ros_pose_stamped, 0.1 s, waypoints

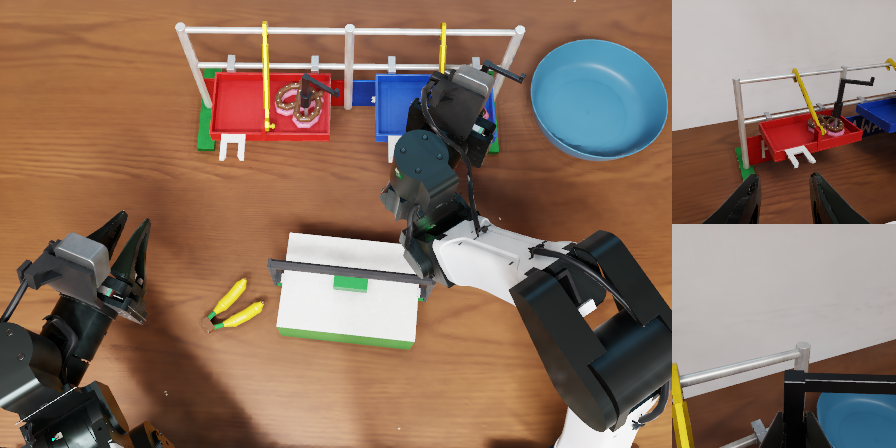R 458 -135 208, 86 -50 -1, -50 -86 2, 7. L 257 257 239, 93 -36 -3, -36 -93 0, 23. Camera 28 32 901, 33 1 -94, 1 -100 -1
right_pose: {position: {x: 0.4580, y: -0.1349, z: 0.2083}, orientation: {x: 0.688, y: -0.177, z: 0.677, w: 0.192}}
right_gripper: {position: 0.0072}
left_pose: {position: {x: 0.2574, y: 0.2569, z: 0.2388}, orientation: {x: 0.707, y: -0.129, z: 0.683, w: 0.127}}
left_gripper: {position: 0.0235}

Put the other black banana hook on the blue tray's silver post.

right_pose: {position: {x: 0.4570, y: -0.1361, z: 0.2046}, orientation: {x: 0.688, y: -0.177, z: 0.678, w: 0.190}}
right_gripper: {position: 0.0000}
left_pose: {position: {x: 0.2575, y: 0.2571, z: 0.2390}, orientation: {x: 0.707, y: -0.129, z: 0.684, w: 0.126}}
left_gripper: {position: 0.0243}
